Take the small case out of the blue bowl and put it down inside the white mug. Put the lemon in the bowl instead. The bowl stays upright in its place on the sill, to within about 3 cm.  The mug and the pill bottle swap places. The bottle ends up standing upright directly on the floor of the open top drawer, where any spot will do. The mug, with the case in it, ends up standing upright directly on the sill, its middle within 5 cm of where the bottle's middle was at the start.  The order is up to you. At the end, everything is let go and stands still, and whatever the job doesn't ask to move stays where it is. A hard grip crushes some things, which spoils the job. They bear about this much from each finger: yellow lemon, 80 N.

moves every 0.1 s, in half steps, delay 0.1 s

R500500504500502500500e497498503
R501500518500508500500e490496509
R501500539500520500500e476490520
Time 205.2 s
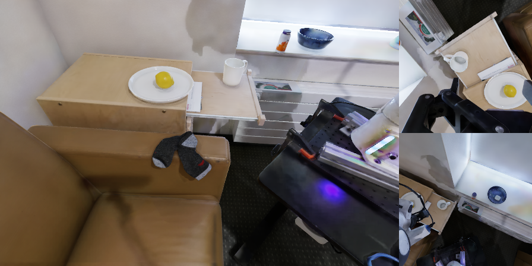C547 R559507409496599512440507421088e648440318

R505500567497534501500e461486536
R506502600498546499500e445480553
R511506630500558500500e429478572
R515512656501568498500e417480589
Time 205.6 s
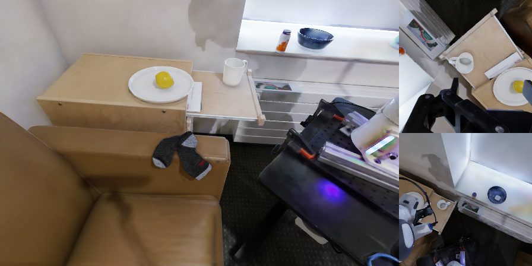C547 R561508418497599510425504434088e644439322

R526520678502578496500e410484607
R538530694500586494500e405490623
R554542709503594493500e405500638
R571554720504600491500e408512652
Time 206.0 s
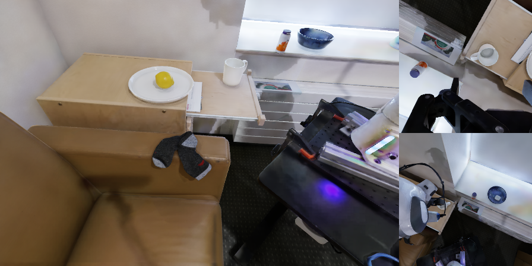C547 R567512443502599510405505470088e633437336

R590568726506604490500e413526661
R611580728509606489500e421542669
R629590725511608485500e432556673
R648600718513608484500e444572676
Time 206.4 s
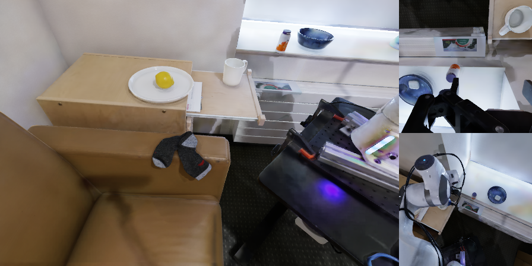C547 R584524474511599508403509523088e623441358

R664610705517606481500e460586674
R614578647512574486500e474568626
R622582633515572485500e482578620
R636586626518578482500e492588618
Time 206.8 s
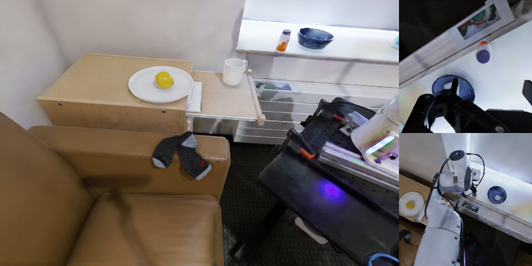C547 R607541497522597505425514564088e618451379

R667600628523586477500e503602623
R687616624523586475500e512616626
R690624612523580475500e519626621
R679620594523574475500e524628608
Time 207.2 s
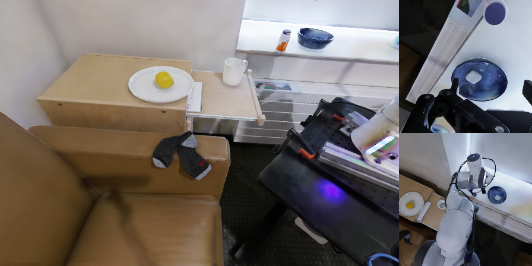C547 R634557512534594502461513591088e620464394

R662608579523566475500e527624591
R642594564521558476500e527614576
R623578553520548478500e527602561
R602562542518538482500e524588547
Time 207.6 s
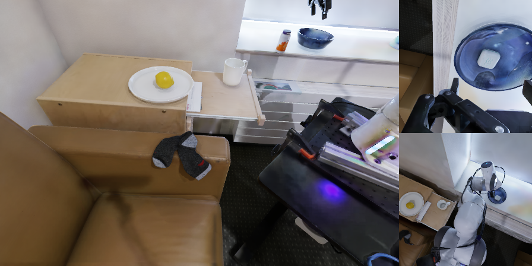C547 R658575519544590497493507599088e624479406

R579544535515530485500e520570534
R553524529512520488500e514550523
R529506525510512491500e507530514
R514494519507506494500
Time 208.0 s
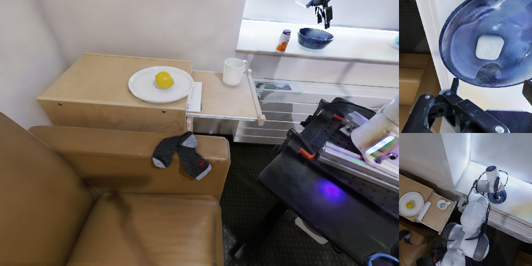C547 R668582522548588495505502600088e626487410

R507490514504502495500
R506488511
R508490508
R508492506
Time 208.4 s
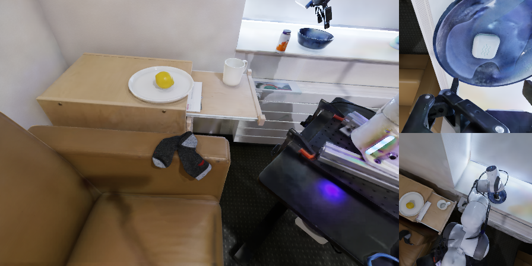C547 R668582523548588496506501600088e626488411

R507494505
R506498502
hold
hold
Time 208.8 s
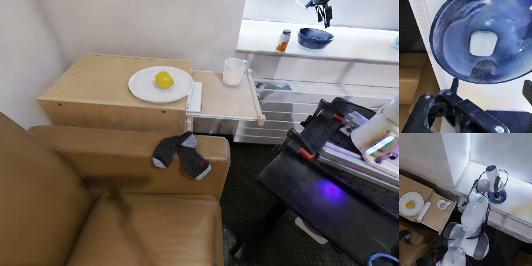C547 R668581524550587497506500600088e626489411

hold
hold
hold
hold
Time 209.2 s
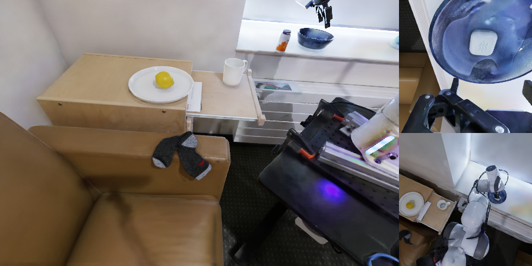C547 R669581524550587497506500600088e627489411

hold
hold
R498506499500502500473
R496512498500502500473
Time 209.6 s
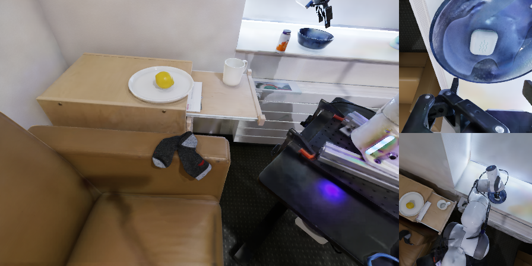C547 R669581523550587496507500600086e627489411

R496516500500502500476
R496520500500502500486
R495522502502502501495
R495522502
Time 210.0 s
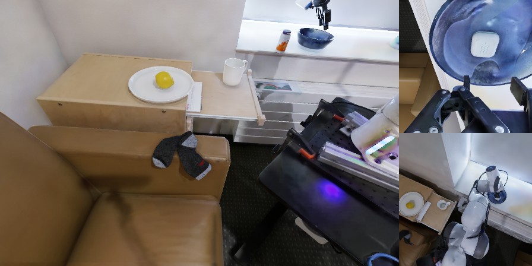C547 R669584523550586496508501600062e627490412

R494522504
R493522506501502503500
R492522508
R492524508
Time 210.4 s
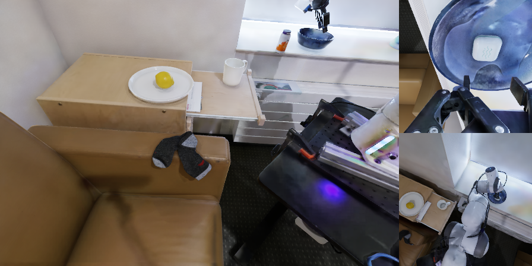C547 R669586523550586495509501600062e626492412

R493524506
R494524504501504503500
R494524504
R494520504
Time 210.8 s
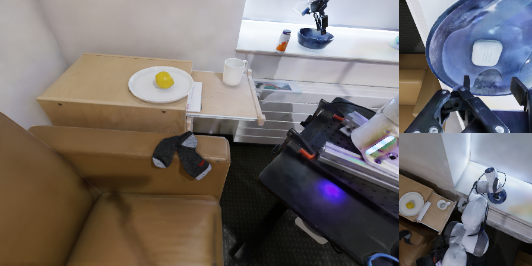C547 R668589523551586494510501600062e626494413

R494520504
R494520504
R494522504
R494524504
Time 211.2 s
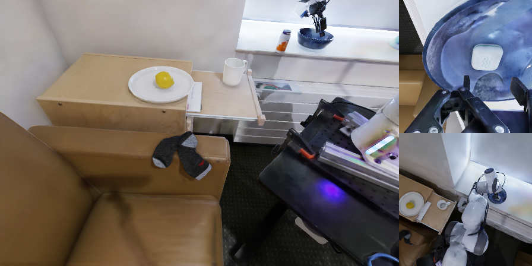C547 R668592523551586494510501599062e626496414

R494524504
R494524504
R496524505502500505500
R495526507504500506500
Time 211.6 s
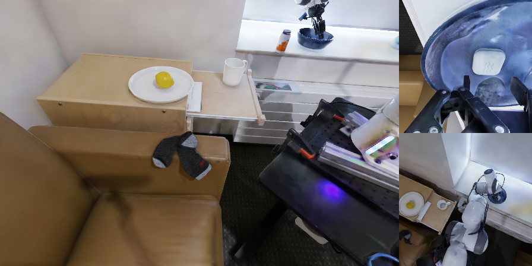C547 R668594522551586493510502599062e626498414

R494526508504500506500
R494528510504500506500
R493528512506500507500
R491528511506500507500
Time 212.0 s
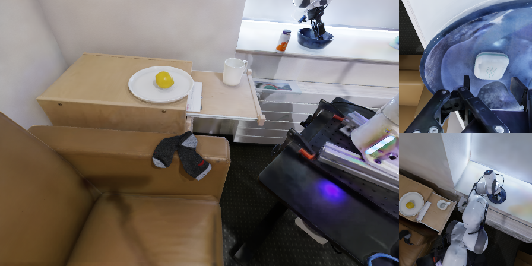C547 R669597522552585492511502599062e626500414

R491530511506498507500
R491528511506498507500
R493528512506498507500
R493522512506500507500
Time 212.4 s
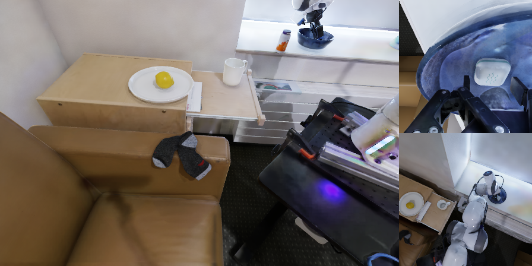C547 R669600522552585493511502599062e626501415

R493516512506500507500
R492512514506500507500
R490510513506498507500
R490510513504498506500
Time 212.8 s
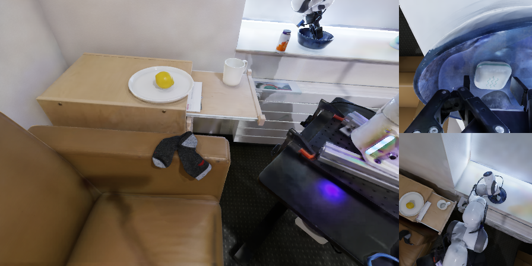C547 R669601522552585493511502599062e627502415

R491510511504498506500
R492508508504500506500
R495508507
R497504503
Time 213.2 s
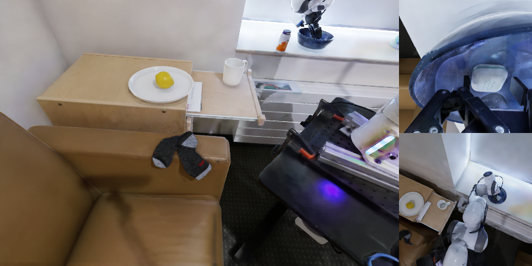C547 R668602523550586495510500599062e627502415

hold
hold
hold
hold
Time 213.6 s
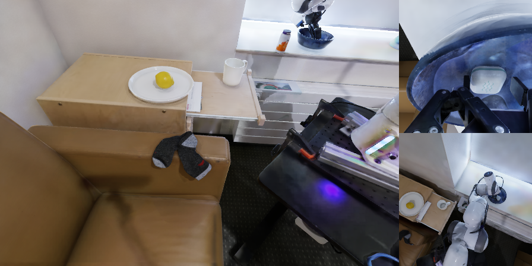C547 R668602524549587495511500599062e627502415

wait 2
R501500498498498499460
R501500498498498499460
R501500498498498499460
R501500498498498499460
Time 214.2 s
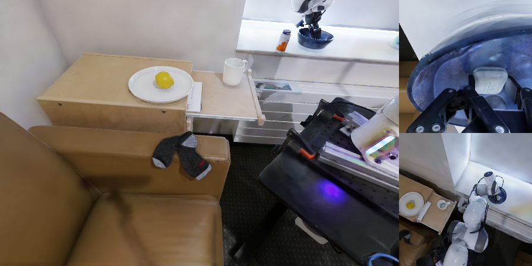C547 R668602524549587495511500599046e627502415

R501500498498498499460
R501500498500500500460
R501500498500500500460
hold
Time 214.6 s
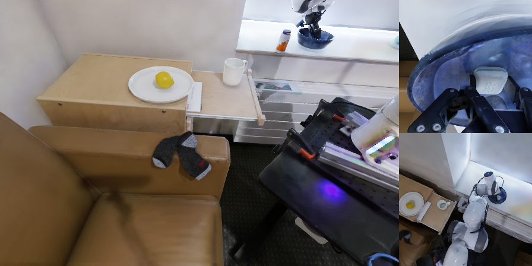C547 R668602524549587495510500599046e627501415

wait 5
R501450498
R501400498
R486358486497494501490
R473330467495490502490
R473368456493492501490
R458402435489484500490
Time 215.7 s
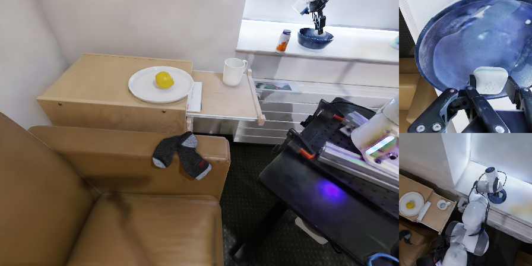C547 R665583526548588499506498600046e626492412

R451434421487476501490
R448450418485472500490
R440456414487462501490
R434456414486454503490
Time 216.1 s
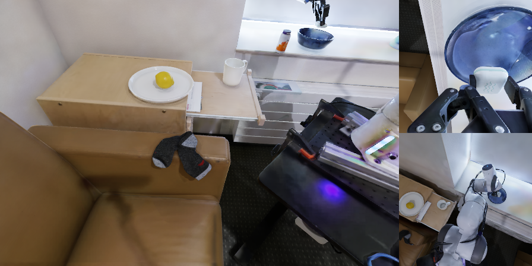C547 R658576519546589499493504600046e623479406

R451464425490464502490
R448468422490462502490
R446472421490456504490
R457478432492464503490
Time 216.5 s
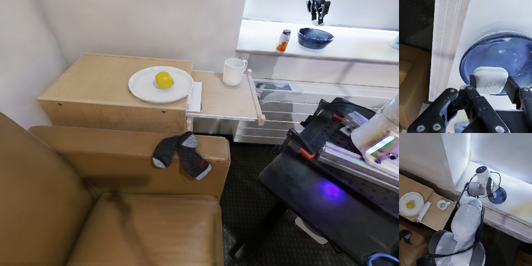C547 R649573511543590503474509596046e622468399

R452478428492462503490
R447478426490456502490
R457480437493464501490
R450480434493460501490
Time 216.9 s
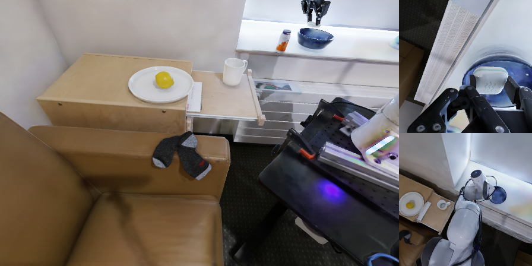C547 R640573503539592506456513589046e622461392

R447482430492456503490
R459482442493464501490
R455484436493462501490
R450486434493456501490
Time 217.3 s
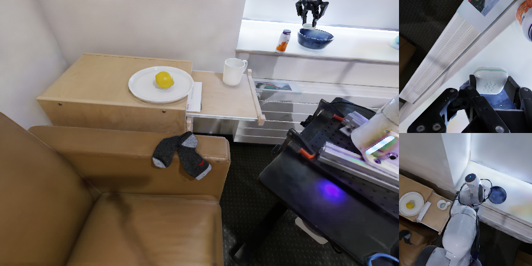C547 R632573496535593509440515579046e622456386

R460486444496464500490
R454488440495462502490
R449488435492456503490
R461486447495464502490
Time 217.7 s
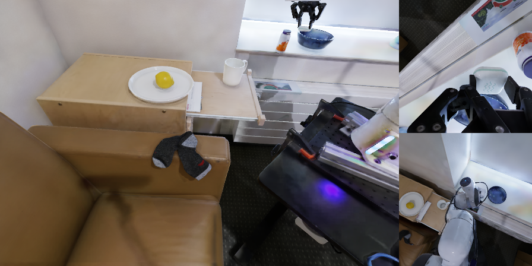C547 R624574489531595511425517564046e623452381

R455488442495462502490
R449488440494458504490
R461488449494464504490
R453490446494462504490
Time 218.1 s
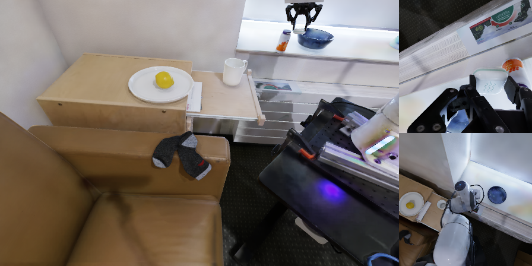C547 R615575482526596512414518548046e623449377

R446490443493458506490
R457490452493468506490
R451490447492464508490
R445492445492460508490
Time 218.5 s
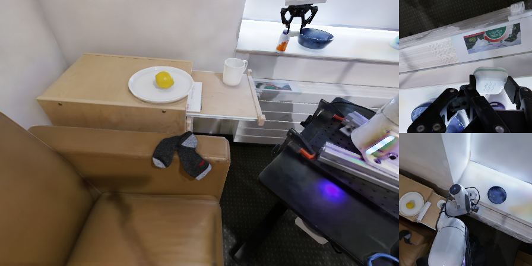C547 R607576476522597513406517530046e622447374

R456490456493468506490
R451492451493466506490
R443492450492460508490
R454492459493468506490
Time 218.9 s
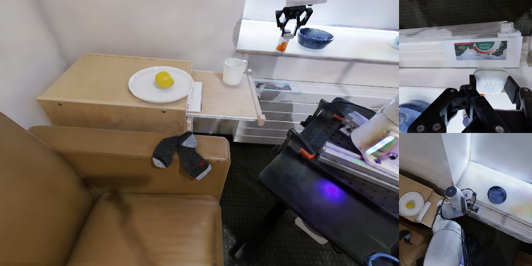C547 R598577469517598511402515510046e622446371

R449492457492464508490
R442492456492460508490
R454490466495468507490
R446492464493464506490
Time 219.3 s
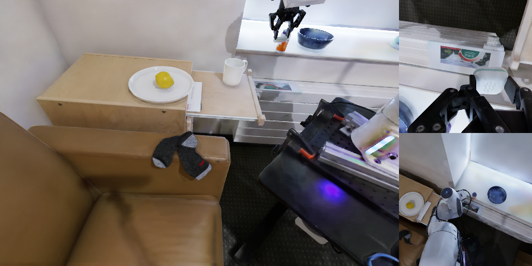C547 R589578463511599509401512491046e621445370

R437492463492460508490
R450492470493468506490
R442494472493466506490
R435496473491460507490
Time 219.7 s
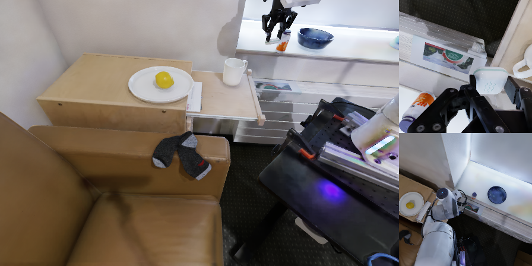C547 R579578459507600507404508473046e620445369

R448496478493468506490
R439500485491468505490
R430504490490468504490
R424506494490468504490
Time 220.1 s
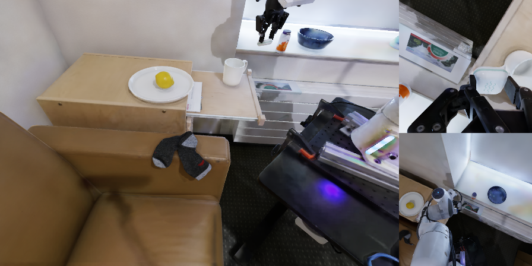C547 R570579455502600504411504455046e618446370

R414510499490474502490
R409514501491480501490
R407518500491484501490
R421516502494488500490
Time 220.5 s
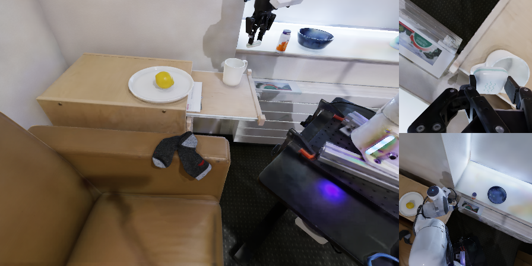C547 R557581453500600502417501445046e616448373

R438522504494492498490
R451526508496496498490
R462528508
R468526510
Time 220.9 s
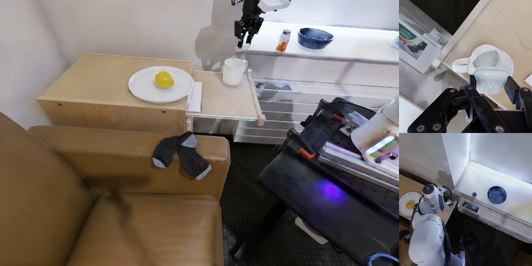C547 R549585452498600499419498441046e612451378

R472520510
R476516512
R479512513502502494490
R481512514504504495490
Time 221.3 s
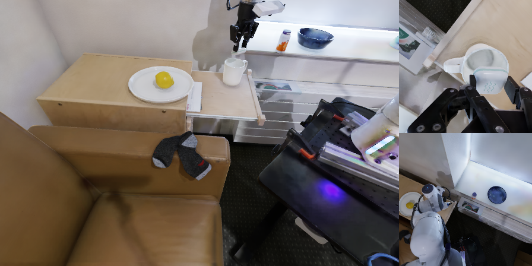C547 R545588452498600498420497440046e610454380

R483512515504504495490
R483512515504504495490
R487508516504504495490
R491504516504504495490
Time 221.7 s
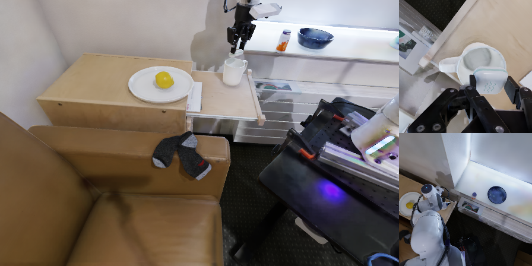C547 R543590451498600497420497441046e609455382

R495502517504502495490
R498500516504502495490
R498498516504502495490
R498498514504502495490
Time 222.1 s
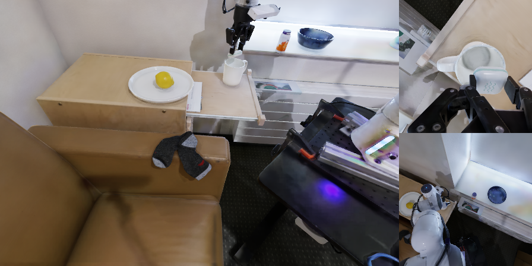C547 R543590452498600498420497441046e609456382

R499498513504504495490
R500500506
hold
hold
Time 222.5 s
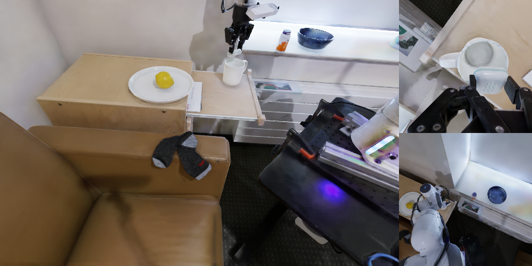C547 R542590454500600500419500442046e608456383

R505498498
R504498500
R503498499
hold
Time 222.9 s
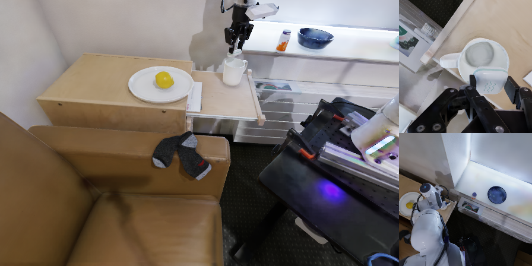C547 R542590454500600499419500442046e608456383

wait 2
R502504494
R505508493
R506514490
R509518489
R510520487
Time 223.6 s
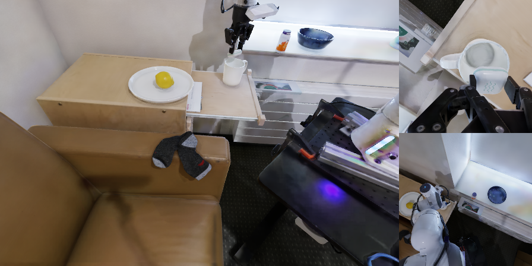C547 R543591453501600499419500442046e608457383

R510520487
R506522490
R503522493
R500524496
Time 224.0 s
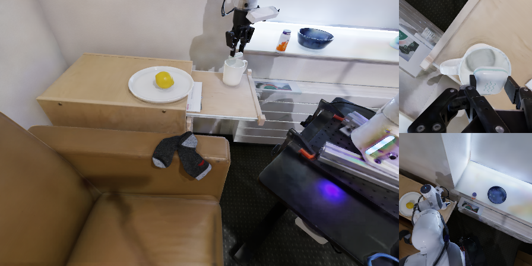C547 R544593452502600498419501442046e608457384

R499526497
R498528499504500506490
R498528499504500506490
R498528499
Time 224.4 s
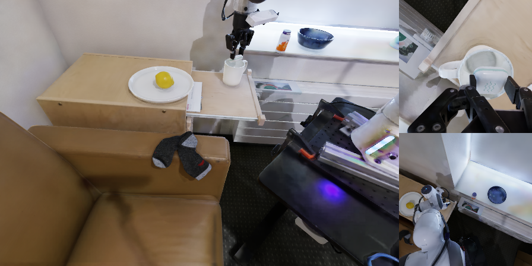C547 R544596452502600498419500442046e607458385

R496526498
R496526498
R496524498
R496524500
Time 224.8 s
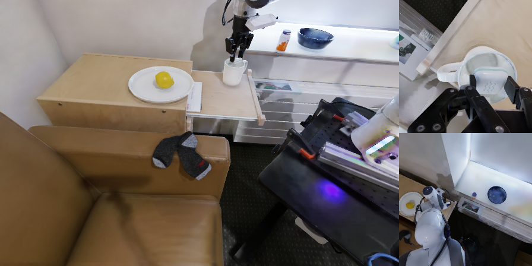C547 R545599452502600498419500442046e607460386

R496520500
R496520500
R496522500
R495524502
